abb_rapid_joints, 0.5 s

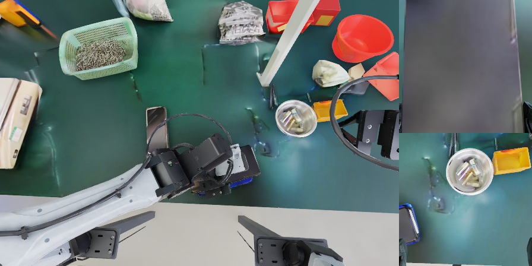R joints -12 78 98 -84 -7 -12, 278 -346 309, 47 3 -88, 4 -100 -1, 98. L joints -58 109 76 -27 8 13, 226 -98 81, 15 -50 -86, -96 -29 1, 97. Camera 152 -50 619, 32 4 -95, 4 -100 -2
T_ROB_R: MoveAbsJ [-11.8,77.5,98.3,-83.8,-7.1,-12.4], vmax, fine, tool0;
T_ROB_R: g_MoveTo 98.2;
T_ROB_L: MoveAbsJ [-58.1,109.3,76.1,-26.8,8.0,12.7], vmax, fine, tool0;
T_ROB_L: g_MoveTo 96.9;

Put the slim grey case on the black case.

T_ROB_L: MoveAbsJ [-58.0,107.5,75.7,-26.5,8.2,12.6], vmax, fine, tool0;
T_ROB_L: g_MoveTo 98.2;
